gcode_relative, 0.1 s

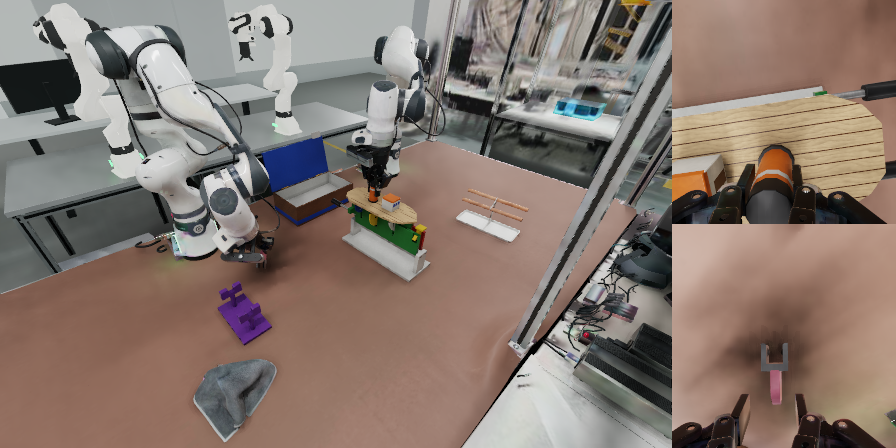R 245 -398 88, -38 34 -86, -66 -75 -1, 39. L 390 4 240, 0 -2 -100, -100 8 0, 31. Camera 1050 -716 775, -63 52 -58, 64 77 0

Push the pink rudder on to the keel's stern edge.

T1 G91 G1 X0.0 Y0.0 Z0.0 A0.0 B0.0 C0.0 S39.8
T2 G91 G1 X0.0 Y0.0 Z0.0 A0.0 B0.0 C6.0 S17.9
